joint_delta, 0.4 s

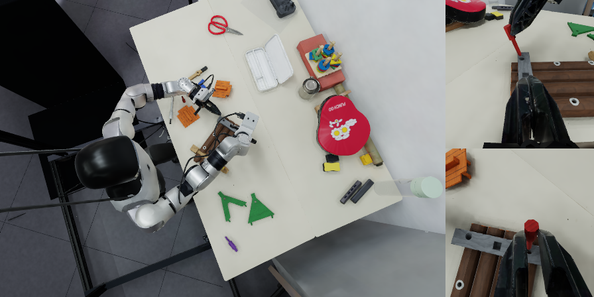R joints -86 6 0 59 -16 59 42, 421 55 100, 37 53 -76, 73 -68 -11, 11. L joints -29 57 -31 24 -54 -13 -53, 345 147 92, 50 -85 -17, -86 -51 0, 0. Camera 240 -160 1040, 7 17 -98, 93 -37 0

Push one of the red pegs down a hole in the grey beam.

R531503513453494518504489
